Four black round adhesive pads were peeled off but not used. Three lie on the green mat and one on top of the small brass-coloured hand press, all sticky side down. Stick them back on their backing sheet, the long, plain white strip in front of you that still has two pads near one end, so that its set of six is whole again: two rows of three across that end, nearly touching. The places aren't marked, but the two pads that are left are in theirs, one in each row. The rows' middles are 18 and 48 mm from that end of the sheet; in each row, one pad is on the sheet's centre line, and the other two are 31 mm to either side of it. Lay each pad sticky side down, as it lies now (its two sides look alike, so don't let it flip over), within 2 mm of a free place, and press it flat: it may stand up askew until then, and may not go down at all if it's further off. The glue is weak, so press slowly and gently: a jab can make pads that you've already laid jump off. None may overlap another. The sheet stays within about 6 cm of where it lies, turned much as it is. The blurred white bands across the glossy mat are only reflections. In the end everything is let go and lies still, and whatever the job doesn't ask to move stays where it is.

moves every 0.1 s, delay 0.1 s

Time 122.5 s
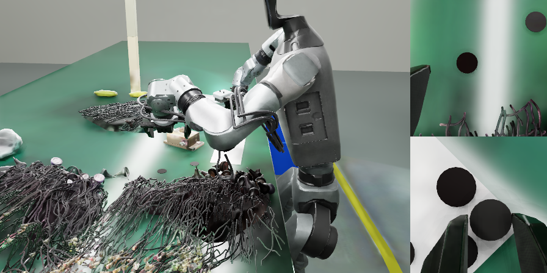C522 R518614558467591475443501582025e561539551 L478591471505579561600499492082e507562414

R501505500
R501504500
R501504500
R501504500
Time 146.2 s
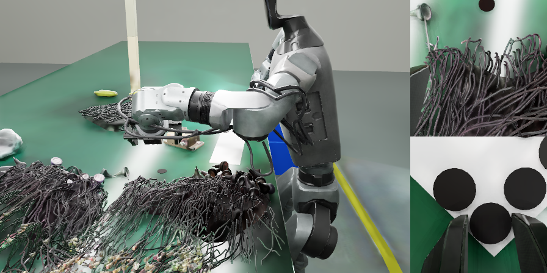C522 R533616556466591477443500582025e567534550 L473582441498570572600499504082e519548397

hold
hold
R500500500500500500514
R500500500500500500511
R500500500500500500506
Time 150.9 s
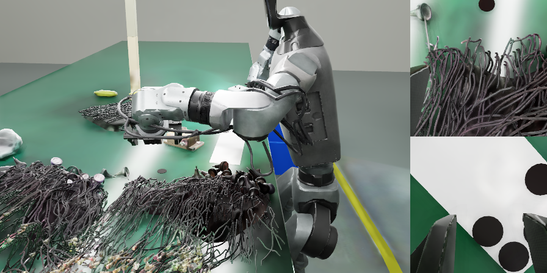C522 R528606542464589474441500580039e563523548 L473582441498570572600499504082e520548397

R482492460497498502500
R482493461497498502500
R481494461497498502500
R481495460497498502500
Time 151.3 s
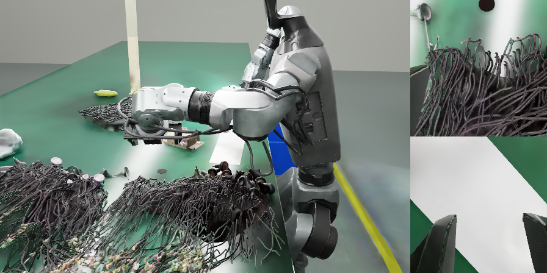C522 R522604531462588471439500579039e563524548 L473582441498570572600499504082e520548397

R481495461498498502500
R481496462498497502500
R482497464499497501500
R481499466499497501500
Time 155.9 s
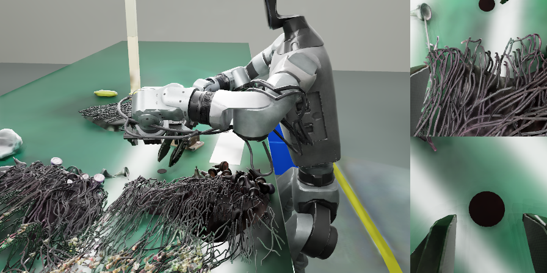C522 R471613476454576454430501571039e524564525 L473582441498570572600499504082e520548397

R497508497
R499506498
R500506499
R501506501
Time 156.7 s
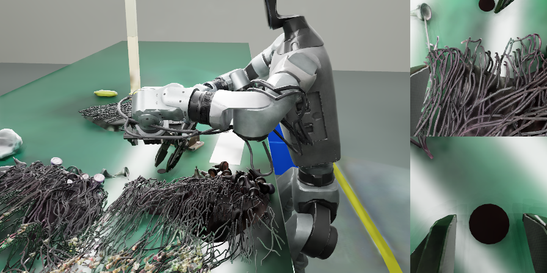C522 R470616475454576455430500571039e524565522 L473582441498570572600499504082e520548397

R503505501
R503504501
R503504500
R503504500
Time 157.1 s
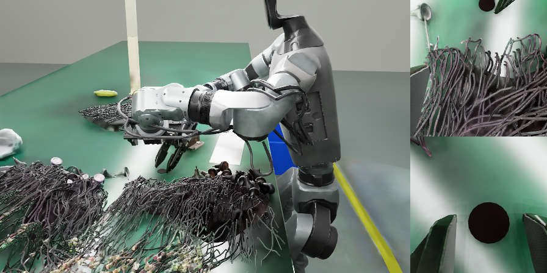C522 R470616475454576455430500571039e524565522 L473582441498570572600499504082e520548397

R503503501
R502502500
R501502500
R501502500
hold
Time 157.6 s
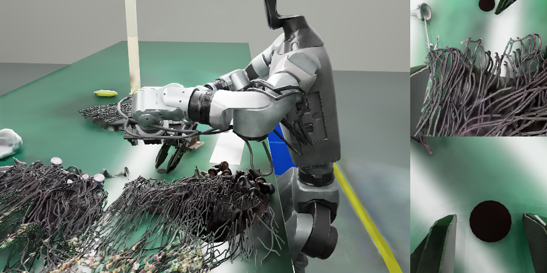C522 R470616475454576455430500571039e524565522 L473582441498570572600499504082e520548397

R501501501
hold
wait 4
R501501500501500500480
R501501501501500500480
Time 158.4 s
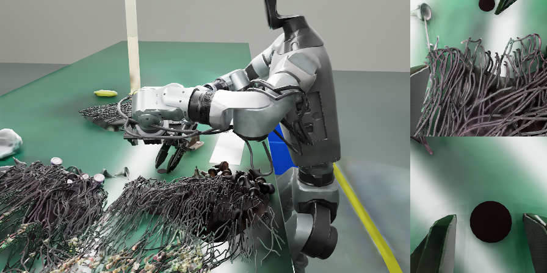C522 R470616475454576455430500571030e524565522 L473582441498570572600499504082e520548397

R501501500500500500489
R501501499500500500494
R501501500500500500494
R501501500500500500494
R501501500500500500504
hold
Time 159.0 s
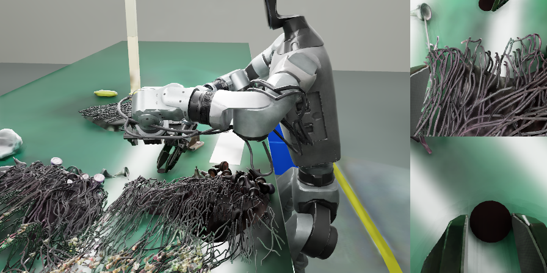C522 R470617476454576455430499571025e524565522 L473582441498570572600499504082e520548397

R502496500
R502491501500502499500
R514477509
R524463517499504501500
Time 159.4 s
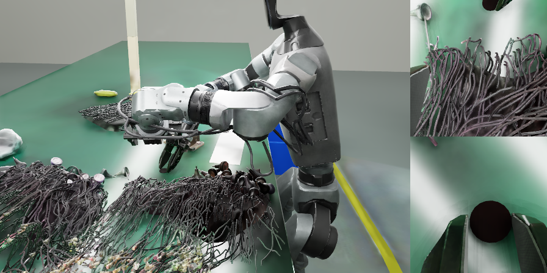C522 R473616478456579457431500572025e526565525 L473582441498570572600499504082e520548397

R528463519497503503500
R528469514496501503500
R524476516497501504500
R522480519498501504500
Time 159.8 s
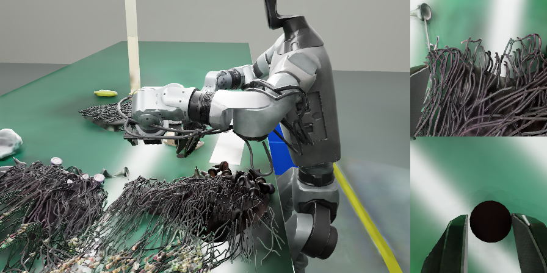C522 R486608487455579459433500574025e535563536 L473582441498570572600499504082e520548397

R522483521498502504500
R521484523497502504500e533493521
R519485523497502504500e535490519
R516485525497502505500
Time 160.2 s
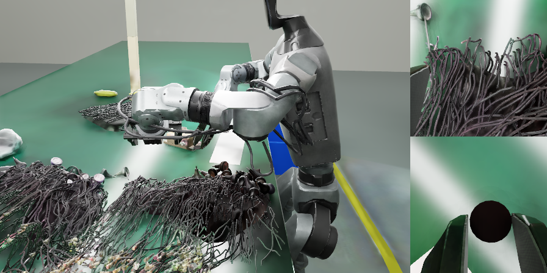C522 R497607496455580460435502576025e547559544 L473582441498570572600499504082e520548397

R514486527498502506500
R514488527498501506500
R511488527498501507500
R510489528498501507500
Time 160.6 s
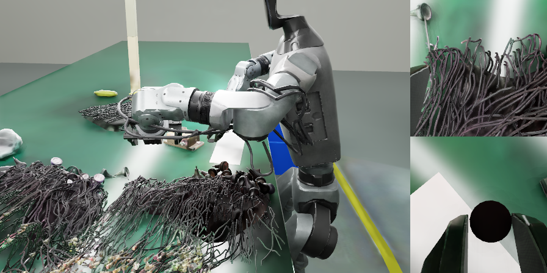C522 R507606508454580461438503578025e560551549 L473582441498570572600499504082e520548397

R508489529498501507500
R507490531499501507500
R505492534500502507500
R505493535500501507500e515479497
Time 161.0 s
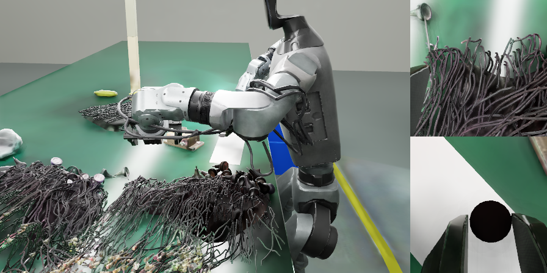C522 R515606519453580461440504580025e569541550 L473582441498570572600499504082e520548397

R503493536500501507500e513486497
R502494538501501507500
R501496539501501507500
R503499540501501506500
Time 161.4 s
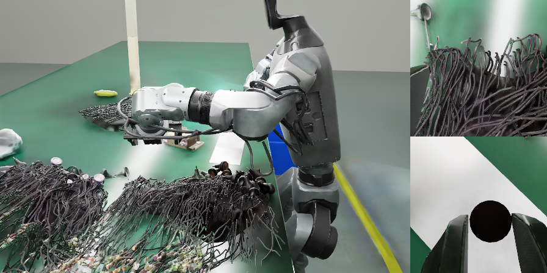C522 R520607531451578461442503581025e574536549 L473582441498570572600499504082e520548397

R504501539502501504500
R503501529502500503500
R503503524
R504506520501501502500
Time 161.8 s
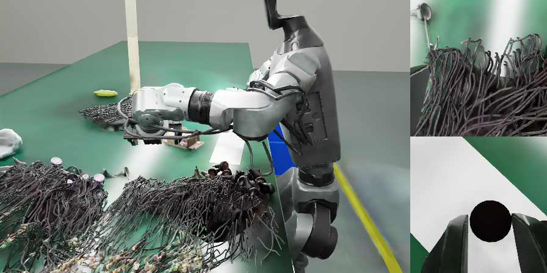C522 R521608541448576462442501582025e576539549 L473582441498570572600499504082e520548397

R506508520
R505507517
R504505515
R504504513
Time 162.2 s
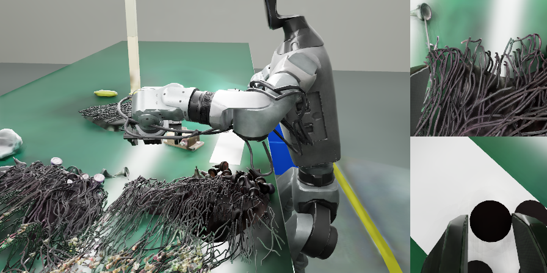C522 R523611545447576462443501582025e577542548 L473582441498570572600499504082e520548397

R503503512
R502502512
R503502512502501500500
R503502511
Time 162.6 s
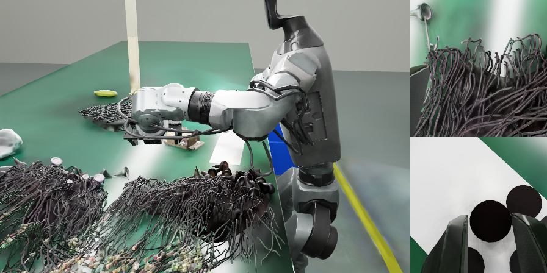C522 R524613548447576462443501582025e577545548 L473582441498570572600499504082e520548397

R501500508
R500499506
R500498505
R500498505
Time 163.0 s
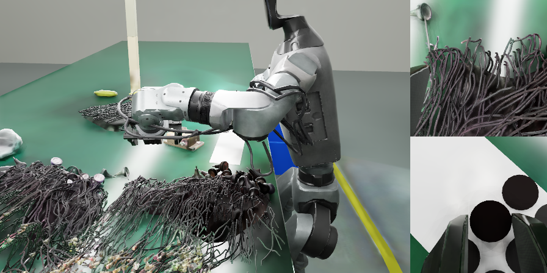C522 R525613549448577463444501583025e577545548 L473582441498570572600499504082e520548397

R499498505
R499498504
R500499503
R499499502
R499499502
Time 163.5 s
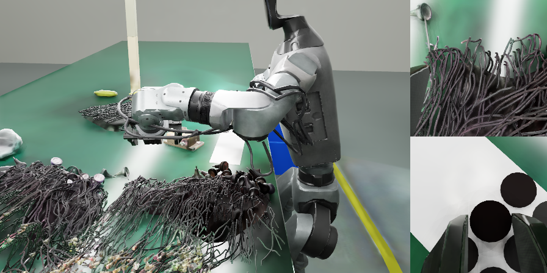C522 R525613549447577463444501583025e577545548 L473582441498570572600499504082e520548397

R499499502
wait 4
R500502499
R500505498
R501506498
R503506498
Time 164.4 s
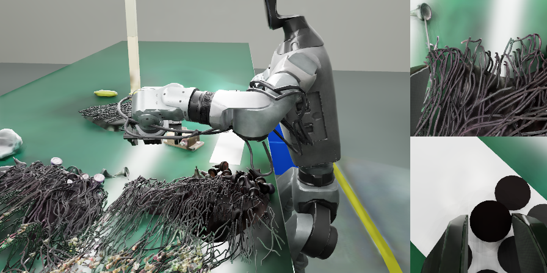C522 R524613550447576464443499582025e577546548 L473582441498570572600499504082e520548397

R503505499
R502505498
R502506498
R503505498
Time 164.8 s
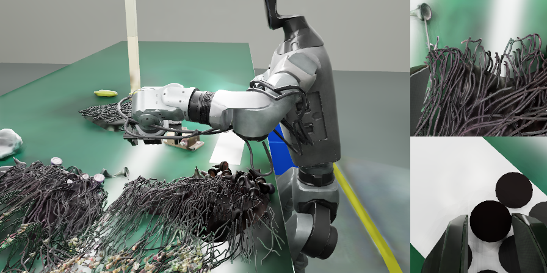C522 R524614550447577464444499583025e577547548 L473582441498570572600499504082e520548397

R502505498
R502505498
R502504498
R503503498
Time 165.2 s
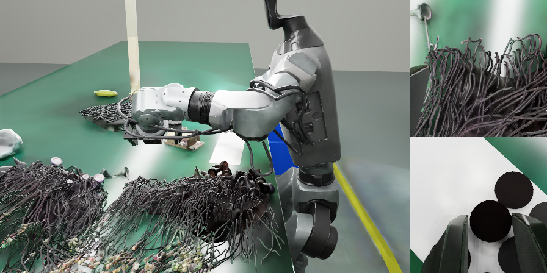C522 R524615550446577465444499583025e577548547 L473582441498570572600499504082e520548397

R503503498
R503502498
R503502498
R502502498
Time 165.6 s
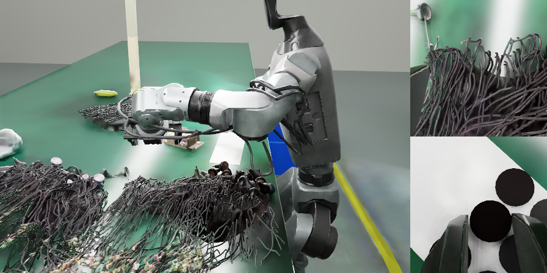C522 R524616550447577464444499583025e577548547 L473582441498570572600499504082e520548397

R501501498
hold
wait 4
R499500499
hold
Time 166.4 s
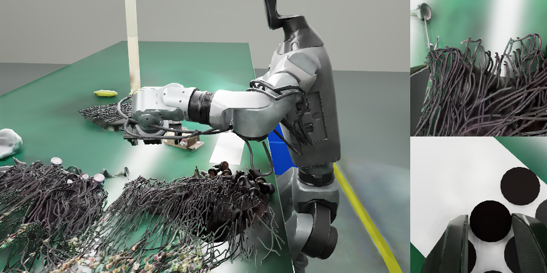C522 R525616550447577464444500583025e577548547 L473582441498570572600499504082e520548397

hold
hold
hold
R499499501
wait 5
R500500501500500500514
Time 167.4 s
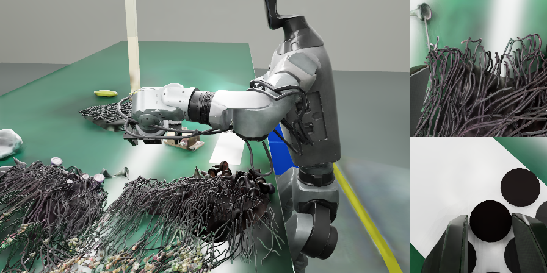C522 R524616550447577464444500583025e577548547 L473582441498570572600499504082e520548397

R500500501500500500509
hold
hold
hold
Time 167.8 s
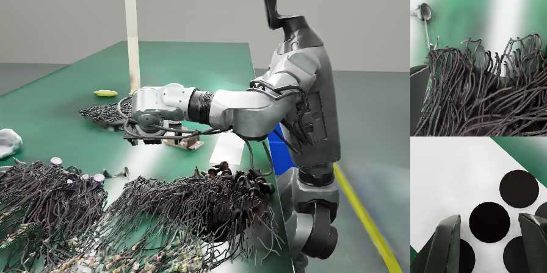C522 R524616550447577464444500583034e577547548 L473582441498570572600499504082e520548397

hold
R500498500
R499495500
R499493500
R497491499
R498494499
R498497499
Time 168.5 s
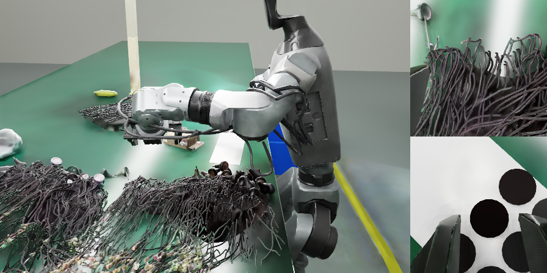C522 R525614550448577464443501582034e577546548 L473582441498570572600499504082e520548397

R499500500500501501473
R499501500500501501473
R499502500500501501486
R499503500
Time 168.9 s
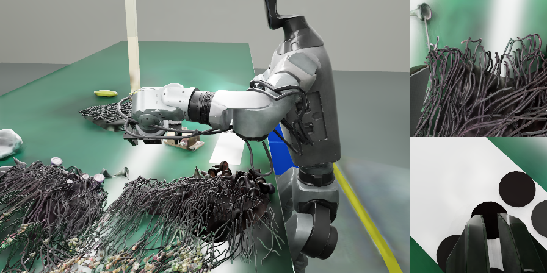C522 R524614549447576464444501583005e577546548 L473582441498570572600499504082e520548397

R500504500
R501505500
R501505500
R501504500
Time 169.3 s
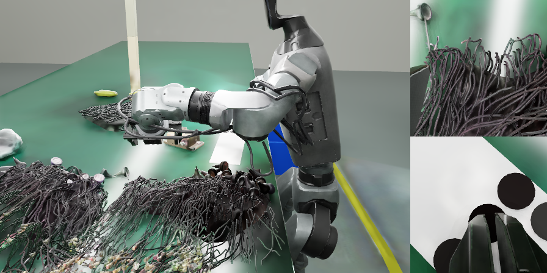C522 R524615550446576464444500583004e577547548 L473582441498570572600499504082e520548397

R502504499
R501504499
R501503499
R501502499
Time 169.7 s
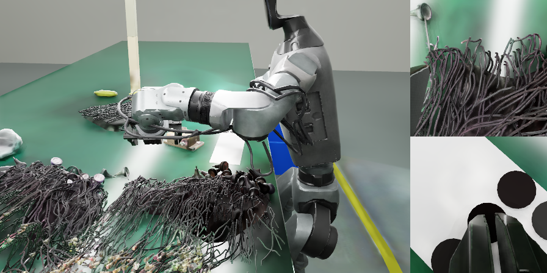C522 R524615550446576464444500583004e577548547 L473582441498570572600499504082e520548397

R502502499
R502501499
R501501499
hold
hold
